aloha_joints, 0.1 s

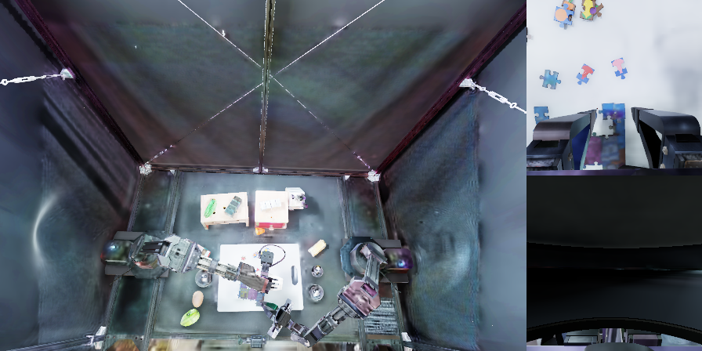R joints 47 40 16 -85 69 143, -189 -24 20, 53 78 -34, -83 56 -1, 0. L joints -14 35 -12 9 66 -101, -102 -22 35, 14 -5 -99, -14 -99 4, 36. Camera -205 19 1252, 44 -2 -90, 2 -100 4
[-0.248, 0.614, -0.212, 0.158, 1.149, -1.761, 0.57, 0.824, 0.695, 0.275, -1.491, 1.207, 2.495, 0.00]

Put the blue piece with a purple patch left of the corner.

[-0.251, 0.630, -0.227, 0.160, 1.161, -1.787, 0.59, 0.824, 0.698, 0.279, -1.483, 1.201, 2.496, 0.00]
